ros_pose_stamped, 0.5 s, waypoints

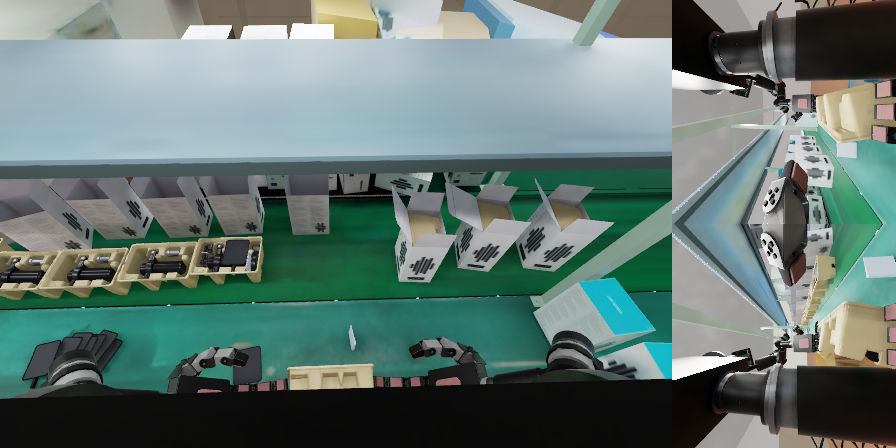R 261 -172 205, 79 56 -25, -62 71 -35, 117, tips -38 84 167, 73 206 222, 74 228 193, 70 251 164. L 255 176 204, 83 -51 -20, 55 74 40, 117, tips -33 -92 163, 57 -214 208, 57 -235 178, 53 -257 149. Base. Camera 114 -1 938, 61 -2 -79, -3 -100 1
right_pose: {position: {x: 0.2606, y: -0.1717, z: 0.2046}, orientation: {x: -0.376, y: 0.695, z: 0.077, w: 0.608}}
right_gripper: {position: 0.1170}
right_thumb: {thumb_x: -0.0379, thumb_y: 0.0842, thumb_z: 0.1666}
right_index: {index_x: 0.0734, index_y: 0.2056, index_z: 0.2221}
right_middle: {middle_x: 0.0735, middle_y: 0.2282, middle_z: 0.1928}
right_ring: {ring_x: 0.0703, ring_y: 0.2512, ring_z: 0.1643}
left_pose: {position: {x: 0.2548, y: 0.1762, z: 0.2036}, orientation: {x: 0.361, y: 0.687, z: -0.042, w: 0.630}}
left_gripper: {position: 0.1174}
left_thumb: {thumb_x: -0.0327, thumb_y: -0.0921, thumb_z: 0.1631}
left_index: {index_x: 0.0575, index_y: -0.2139, index_z: 0.2078}
left_middle: {middle_x: 0.0565, middle_y: -0.2346, middle_z: 0.1776}
left_ring: {ring_x: 0.0534, ring_y: -0.2569, ring_z: 0.1489}
base: {forward: 0.0000, left: 0.0000, turn_left: 0.000}

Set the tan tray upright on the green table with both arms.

right_pose: {position: {x: 0.2547, y: -0.1715, z: 0.2046}, orientation: {x: -0.377, y: 0.697, z: 0.077, w: 0.605}}
right_thumb: {thumb_x: -0.0382, thumb_y: 0.0841, thumb_z: 0.1665}
right_index: {index_x: 0.0736, index_y: 0.2056, index_z: 0.2221}
right_middle: {middle_x: 0.0733, middle_y: 0.2279, middle_z: 0.1926}
right_ring: {ring_x: 0.0703, ring_y: 0.2510, ring_z: 0.1641}
left_pose: {position: {x: 0.2500, y: 0.1765, z: 0.2034}, orientation: {x: 0.361, y: 0.685, z: -0.047, w: 0.631}}
left_gripper: {position: 0.1173}
left_thumb: {thumb_x: -0.0322, thumb_y: -0.0924, thumb_z: 0.1630}
left_index: {index_x: 0.0569, index_y: -0.2132, index_z: 0.2073}
left_middle: {middle_x: 0.0558, middle_y: -0.2343, middle_z: 0.1774}
left_ring: {ring_x: 0.0527, ring_y: -0.2567, ring_z: 0.1489}
